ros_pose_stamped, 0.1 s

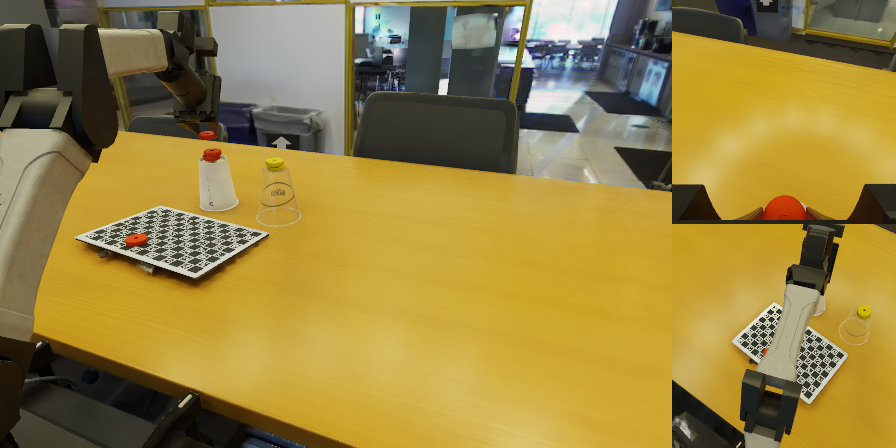R 614 218 169, 78 30 -55, 35 -94 -2, 35. Camera -82 -365 377, 83 34 -45, 38 -93 0
pose: {position: {x: 0.6135, y: 0.2178, z: 0.1690}, orientation: {x: -0.868, y: -0.152, z: -0.464, w: 0.092}}
gripper: {position: 0.0354}

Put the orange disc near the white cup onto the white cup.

pose: {position: {x: 0.6109, y: 0.2124, z: 0.1471}, orientation: {x: -0.878, y: -0.149, z: -0.449, w: 0.078}}
gripper: {position: 0.0326}
